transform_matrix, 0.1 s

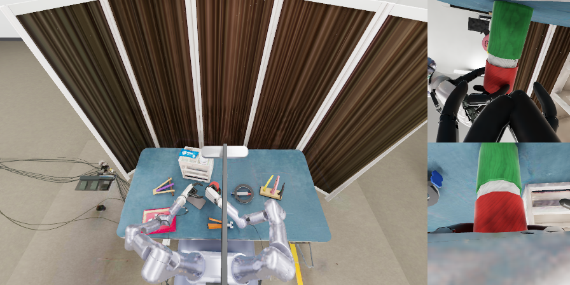R 453 28 131, 69 -17 -70, 25 97 1, 61, tips -17 89 125, -32 135 145, -31 74 86, -43 74 67, -58 71 57. L 439 117 96, 11 -99 3, 98 10 -17, 82, tips 27 79 135, 44 146 145, 34 77 77, 47 83 63, 62 81 51. Camera -63 18 1289, 62 2 -79, 3 -100 0
right matrix: -0.679 0.250 0.691 0.453 0.180 0.968 -0.174 0.028 -0.712 0.006 -0.702 0.131; gripper: 0.061; thumb: -0.017 0.089 0.125; index: -0.032 0.135 0.145; middle: -0.031 0.074 0.086; ring: -0.043 0.074 0.067; little: -0.058 0.071 0.057
left matrix: -0.170 0.979 0.111 0.439 -0.050 0.104 -0.993 0.117 -0.984 -0.174 0.031 0.096; gripper: 0.082; thumb: 0.027 0.079 0.135; index: 0.044 0.146 0.145; middle: 0.034 0.077 0.077; ring: 0.047 0.083 0.063; little: 0.062 0.081 0.051

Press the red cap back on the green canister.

right matrix: -0.690 0.253 0.678 0.452 0.176 0.968 -0.181 0.026 -0.702 -0.006 -0.712 0.126; gripper: 0.016; thumb: -0.017 0.089 0.126
left matrix: -0.135 0.988 0.079 0.442 -0.001 0.080 -0.997 0.105 -0.991 -0.134 -0.009 0.087; gripper: 0.087; thumb: 0.026 0.080 0.135
